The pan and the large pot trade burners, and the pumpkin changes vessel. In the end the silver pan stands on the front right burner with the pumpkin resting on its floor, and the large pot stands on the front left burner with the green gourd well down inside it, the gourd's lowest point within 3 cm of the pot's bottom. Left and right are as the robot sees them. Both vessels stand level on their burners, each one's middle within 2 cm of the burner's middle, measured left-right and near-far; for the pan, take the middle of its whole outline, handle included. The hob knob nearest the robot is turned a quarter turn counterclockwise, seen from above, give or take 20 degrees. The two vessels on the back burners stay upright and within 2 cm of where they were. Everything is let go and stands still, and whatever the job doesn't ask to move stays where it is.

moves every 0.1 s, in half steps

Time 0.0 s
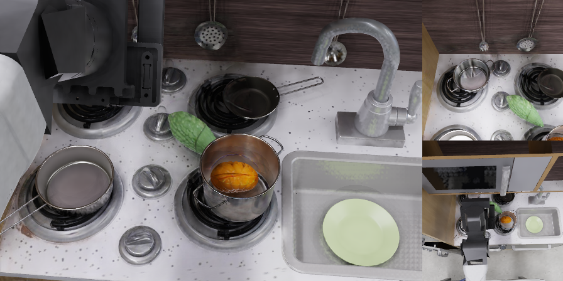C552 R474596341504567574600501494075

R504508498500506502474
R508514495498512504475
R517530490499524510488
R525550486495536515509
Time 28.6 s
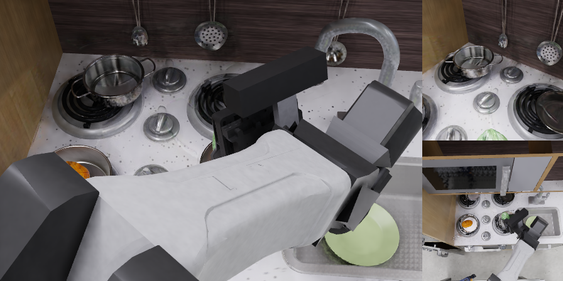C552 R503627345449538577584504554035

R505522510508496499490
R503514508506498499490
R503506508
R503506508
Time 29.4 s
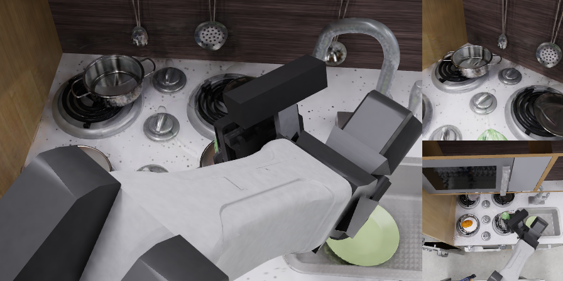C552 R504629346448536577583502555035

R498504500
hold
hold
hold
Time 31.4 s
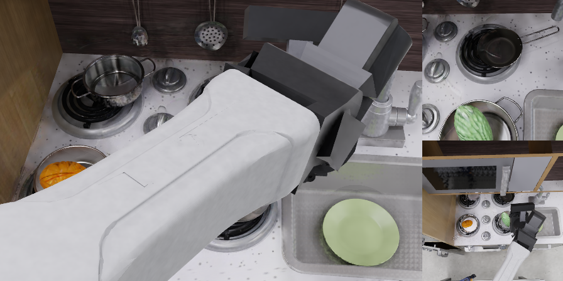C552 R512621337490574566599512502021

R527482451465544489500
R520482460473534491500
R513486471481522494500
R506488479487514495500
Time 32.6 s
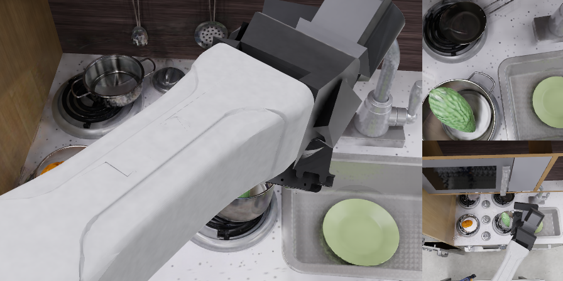C552 R516620330505585552598506480021

R500492500
R500492502
R500492502
R500492502
R500494502
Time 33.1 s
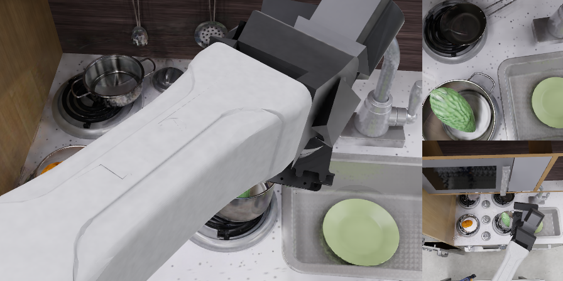C552 R516619330506585553598506480021

hold
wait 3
R504510516
R509520529
R515540551
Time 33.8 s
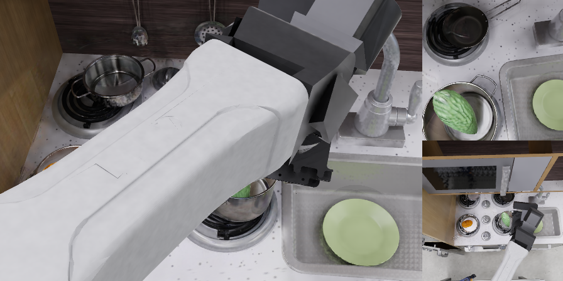C552 R516618331506584554598506480021

R523562570
R525580566
R523584554
R520574538
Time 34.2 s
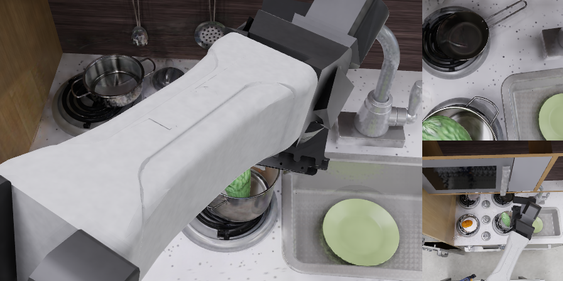C552 R517626339505584553598506481021

R514580525
R507582513
R505578508
R505562506
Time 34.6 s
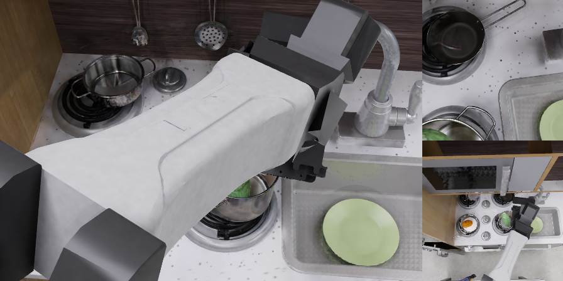C552 R518632341506584554598505481021

R505550506
R502544504
R500546500
R500548498494500505500
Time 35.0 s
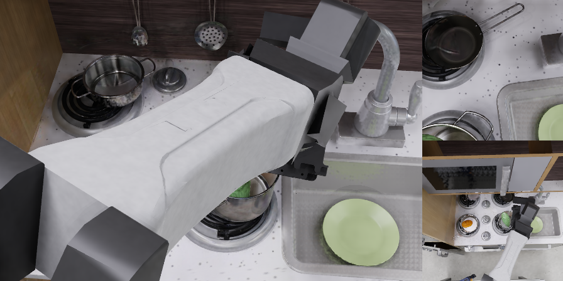C552 R518632342507583556598505481021

R498548496494500505500
R498542496494500505480
R500524498496500502480
R502504502500500500492
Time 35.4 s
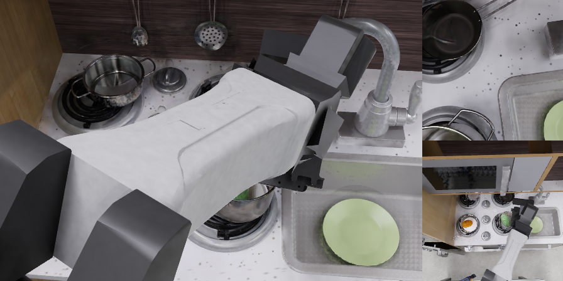C552 R518638341505584553598506480006

R502502502500500500495
R502502502500500500495
R502502502500500500495
R502486502
R502468502
R502458502
R502446500
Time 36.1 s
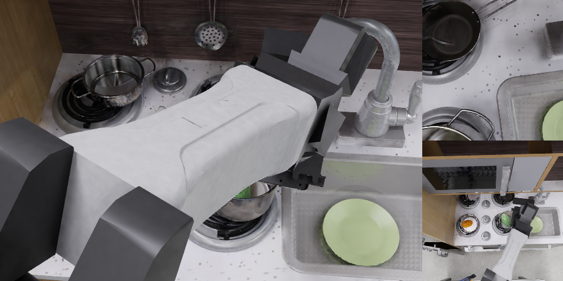C552 R518637342506585553598506480006

R500448500
R498458496
R495466494
R495470492
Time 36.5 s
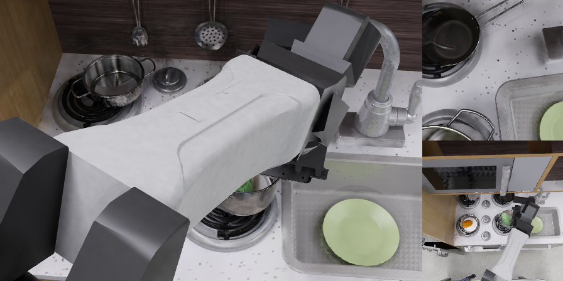C552 R519635342506585553598506480006

R495468494
R498468496
R498470498
R500474498
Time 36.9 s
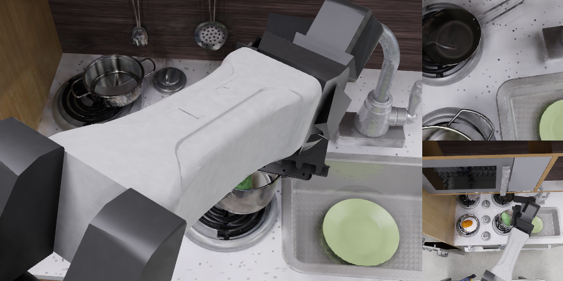C552 R519633342506585552598506480006

R498482498
R498486498
R500486500
R502486502
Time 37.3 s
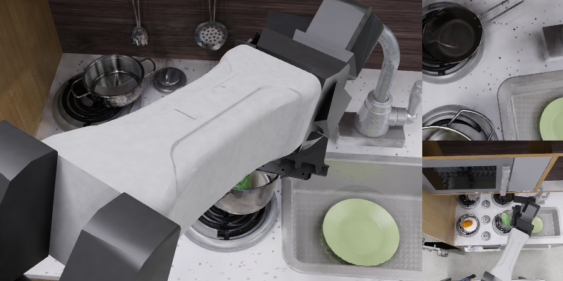C552 R518632341505585552598506480006

R502490504
R502496504
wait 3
R507502505500506500495
R513502509500514500495
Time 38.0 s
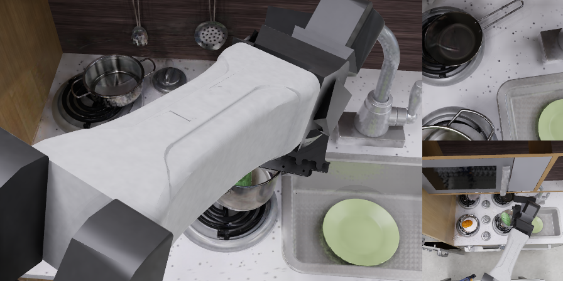C552 R518631342506585553598506479006

R526504518500532500495
R539508524500548500495
R552514535500564500495
R561524544498574500495
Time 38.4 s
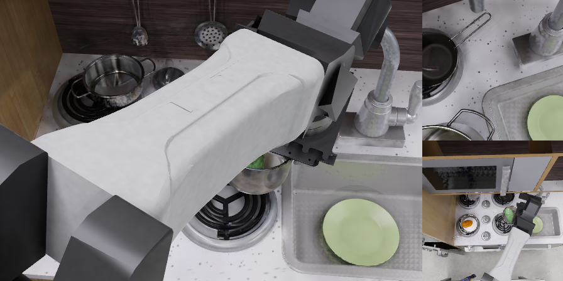C552 R523628344518584551591506459006

R565532548498580500495
R567532548498584500495
R562538540500578500495
R558544534500572500495
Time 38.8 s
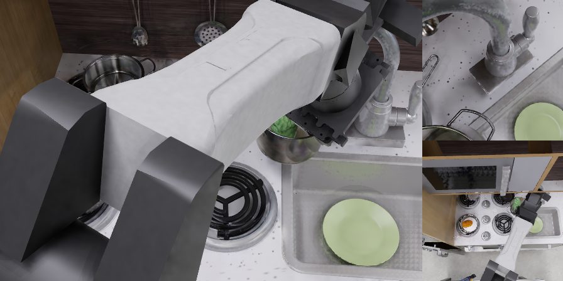C552 R532629351536584542570505429006

R538564520496552500495
R523580514494534503495
R511580509494520503495
R507574509498512500495
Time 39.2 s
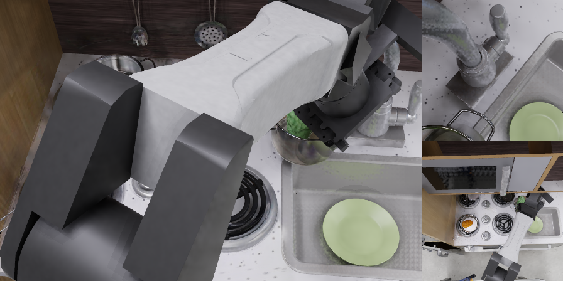C552 R536634353541584534558505418006

R505562508498508498495
R503556506
R500552504
R498552504
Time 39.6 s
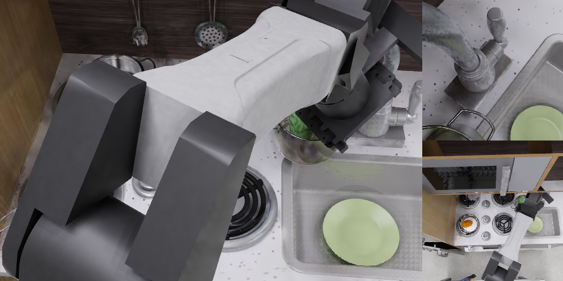C552 R537635353543583535556505418006

R498552502
R498552500494502503495
R496548498494502503495
R498532496
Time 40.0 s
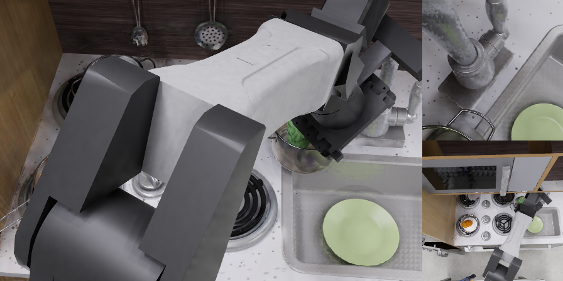C552 R536641353543584532555504417006

R500510500
hold
hold
hold
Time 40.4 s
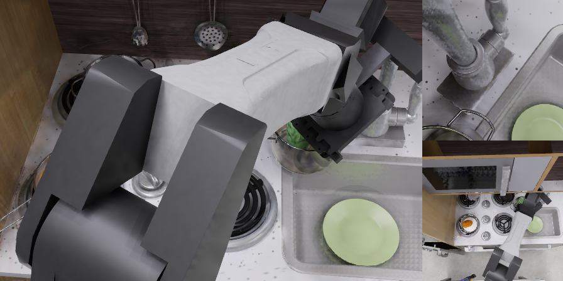C552 R536641354543584533555504417006

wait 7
R498502498500500502515
R500500498500500500515
R500500498498500500514
hold
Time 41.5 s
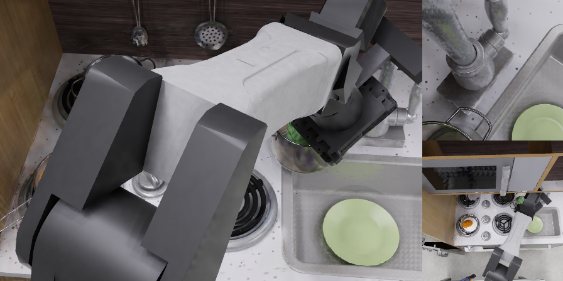C552 R536641354543584533555504417020

R498482496
R495462494
R491422487
R486382483
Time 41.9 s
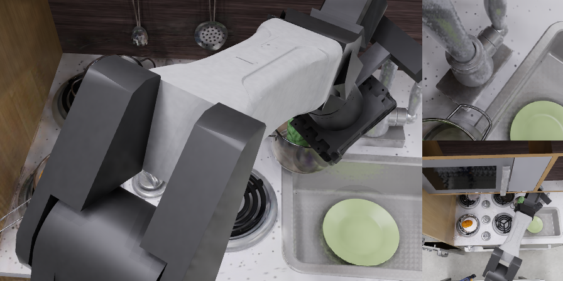C552 R536639353542585531555503417020

R454380464499512506523
R420392444495526513523
R383426419490538521511
R369454410486546525500
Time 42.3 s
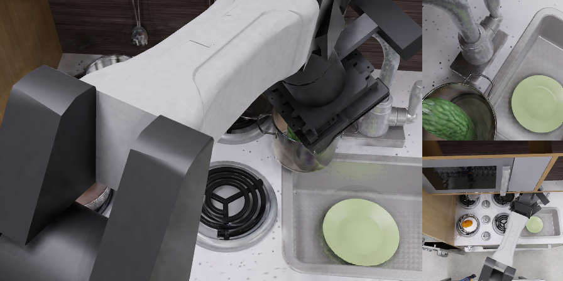C552 R525628349540588526546505411042

R364478403483552528500
R363494395481554530500
R368496403482550526500
R371492412486546519500
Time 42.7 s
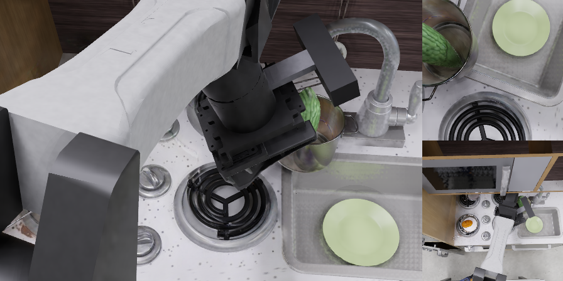C552 R503629338532594510526501403042

R374488428489538515500
R377488438493534511500
R394498446495530509500
R409508451497528508500
